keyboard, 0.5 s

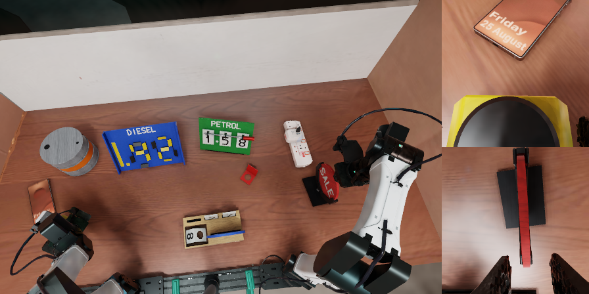R 350 684 233, -2 99 16, 99 0 15, 30. L -551 828 113, -69 64 34, 44 -1 90, 94. Camera 878, -2 89 45, 100 2 0

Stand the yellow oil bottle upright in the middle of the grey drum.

L> f1 x40
